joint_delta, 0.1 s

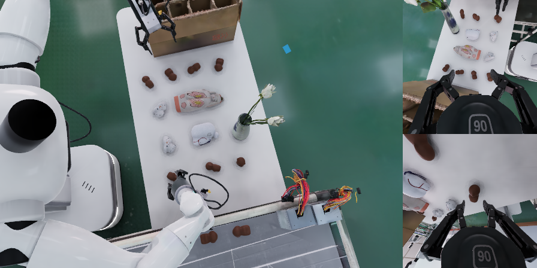R joints 96 -65 -90 59 101 68 -28, 307 -71 67, -20 36 -91, -60 -78 -18, 53. L joints -108 11 73 -46 65 93 12, 354 401 287, 26 -47 -84, -94 -32 -12, 98. Camera 404 -215 1333, 4 24 -97, 99 -15 0

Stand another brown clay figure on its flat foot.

R498500499502498498503501
